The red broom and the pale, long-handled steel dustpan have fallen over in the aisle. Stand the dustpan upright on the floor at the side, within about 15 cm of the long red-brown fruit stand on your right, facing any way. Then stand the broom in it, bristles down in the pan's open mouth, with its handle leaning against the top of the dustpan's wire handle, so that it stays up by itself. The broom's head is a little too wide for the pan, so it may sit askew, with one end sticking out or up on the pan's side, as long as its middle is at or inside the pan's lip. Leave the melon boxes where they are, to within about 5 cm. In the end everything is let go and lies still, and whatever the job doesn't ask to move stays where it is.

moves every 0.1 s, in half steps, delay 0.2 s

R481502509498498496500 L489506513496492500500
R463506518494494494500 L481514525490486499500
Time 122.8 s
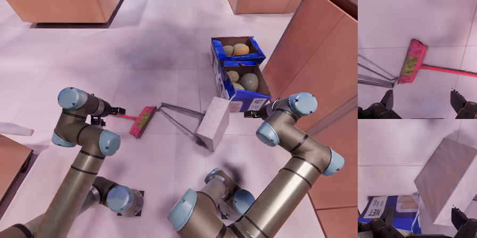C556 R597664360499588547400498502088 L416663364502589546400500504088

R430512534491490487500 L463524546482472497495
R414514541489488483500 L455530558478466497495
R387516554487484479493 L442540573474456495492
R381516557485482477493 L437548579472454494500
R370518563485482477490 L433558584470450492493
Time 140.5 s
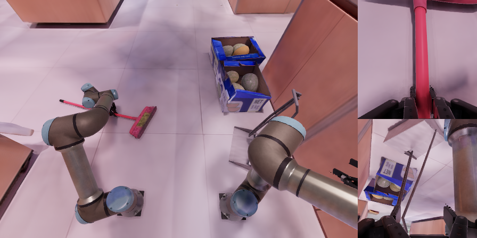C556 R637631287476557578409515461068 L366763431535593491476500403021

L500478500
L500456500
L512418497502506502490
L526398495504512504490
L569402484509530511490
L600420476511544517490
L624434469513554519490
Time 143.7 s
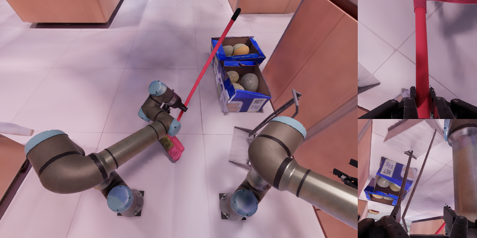C556 R637631287476557578409515461068 L515691394548583527440509579021

L630472465509554478490
L630474465507554478490
L628476465503552476490
L628476465501552476490
L628480465499552476490
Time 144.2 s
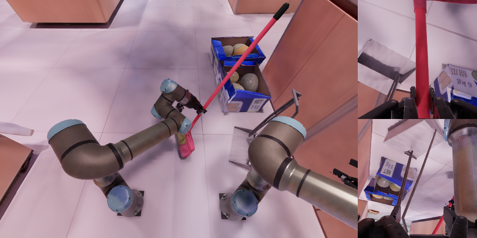C556 R637631287476557578409515461068 L545686385570571507480510598021

L628482463499554476490
L626484463497554476490
L626482463495554478490
L624484465493552478490
L624484465491552479490
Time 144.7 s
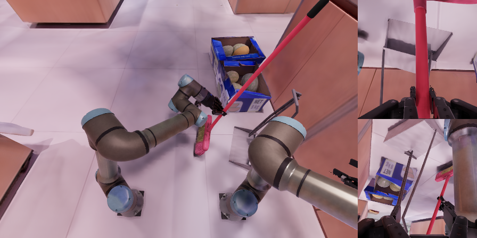C556 R637631287476557578409515461068 L574682377578557473524512596021

L608486468491546481490
L596486471491542483490
L567492480493528488490
L551492485494522492490
L523496491498510496490
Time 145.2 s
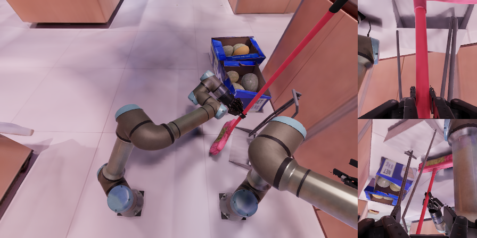C556 R637631287476557578409515461068 L597679370570543444558512581021

L510496497
hold
L500496500
hold
hold
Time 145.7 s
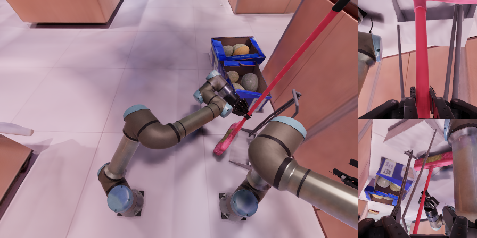C556 R637631287476557578409515461068 L600678369568542440561512578021

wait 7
L519506491
L537514480500500502490
L556524469
L560530467502502504490
L554536473
L545540479
L529544486
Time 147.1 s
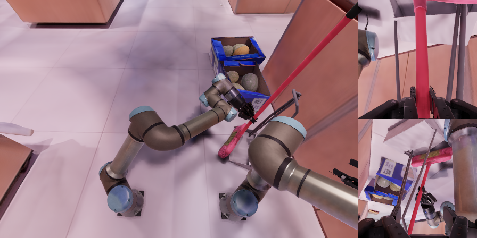C556 R637631287476557578409515461068 L611682363567543440562512578021

L521542489
L512540493
L512540495
L508526496
L504516498
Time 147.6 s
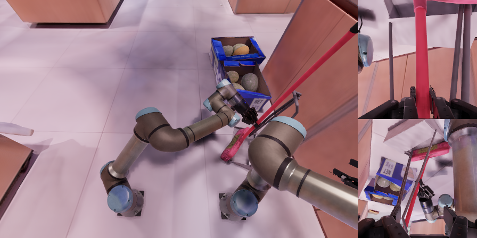C556 R637631287476557578409515461068 L615690361567543440562512578021

L500508500
L500508500
L500508500
L502508500
L502508500
L502506500
L500506500500500502521
L500506500500500502521
